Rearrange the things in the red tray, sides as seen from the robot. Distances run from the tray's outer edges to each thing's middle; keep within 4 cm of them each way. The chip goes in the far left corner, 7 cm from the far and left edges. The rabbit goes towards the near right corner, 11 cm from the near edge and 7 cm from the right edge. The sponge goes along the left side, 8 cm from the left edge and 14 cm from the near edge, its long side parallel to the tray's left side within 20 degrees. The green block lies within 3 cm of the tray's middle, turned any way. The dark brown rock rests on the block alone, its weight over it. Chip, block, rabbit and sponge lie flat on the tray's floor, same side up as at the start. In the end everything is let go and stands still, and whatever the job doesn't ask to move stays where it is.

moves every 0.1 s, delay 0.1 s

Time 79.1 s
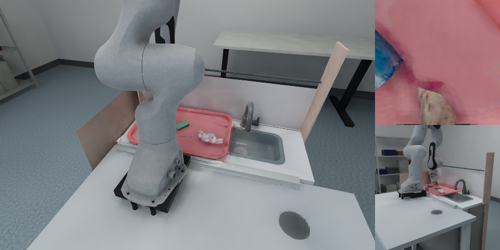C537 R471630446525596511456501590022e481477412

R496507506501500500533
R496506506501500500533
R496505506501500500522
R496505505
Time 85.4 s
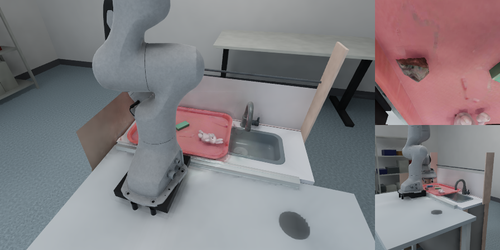C537 R480616406561573469541505591062e471466389

R494499499
R494499499
R495499500
R497499501
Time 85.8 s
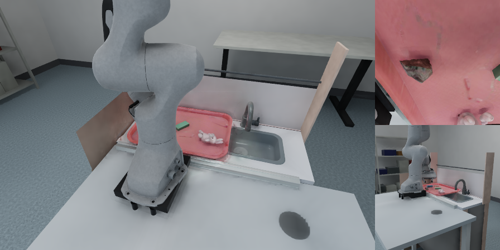C537 R479615405560573468543505590062e470466389

R499499502
R500499502
hold
hold
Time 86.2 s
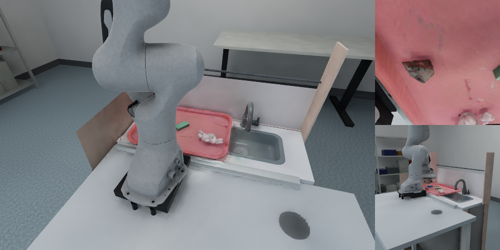C537 R479615405560573468543504590062e470466388

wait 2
R495508501500500503500
R491516500501500506500
R488522495503500509500
R489526490504500510500
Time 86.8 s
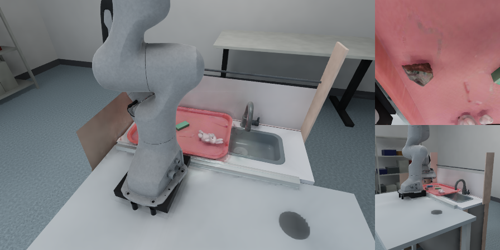C537 R478616406559575469542504591062e470466389

R492528484504501509500
R496525482502502508500
R499524483500503506500
R500522487500503504500
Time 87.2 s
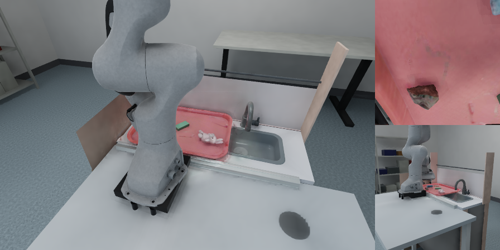C537 R475620404554580474540503592062e471467392

R501521489499504503500
R501520489499504503500
R501520491499503503500
R501520493499503503500
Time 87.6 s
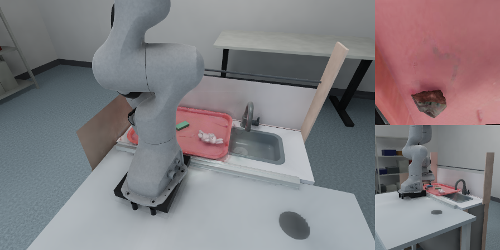C537 R476623402553581474540503592062e471469396

R500518494499503503500
R499517495499503502500
R498515495499503502500
R498514496499503502500
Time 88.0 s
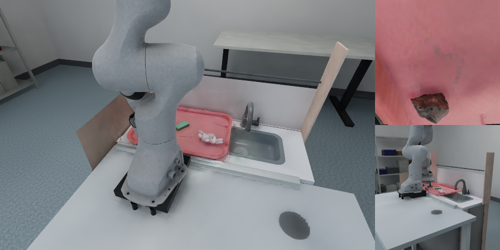C537 R477625402553581474540503592062e472470399

R498513496499503502500
R498513496499503502500
R499512495499503502500
R499509494498502502500
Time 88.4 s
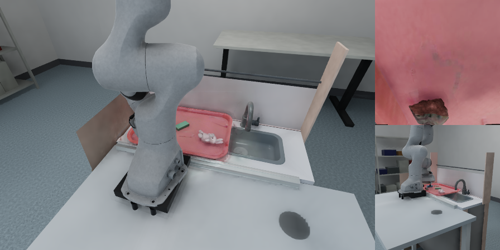C537 R477626402552581474541503591062e472471401

R500506495
R500503497
hold
hold
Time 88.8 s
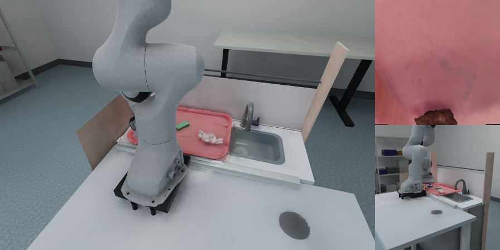C537 R476628400550582471543506590062e473473406

R500497501
R500497501
R500497501
R500497501
R500497501
R500497501
R500497501
R500497501
R500497501
R500498500
R500498499
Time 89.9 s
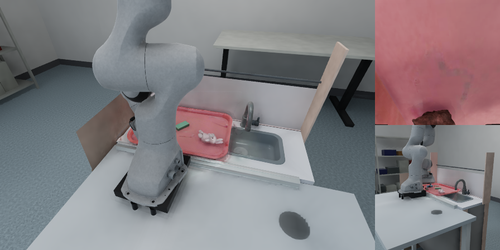C537 R476628401550582472543505590062e473473405

R500499498
R500499497
R500499497
R500499498
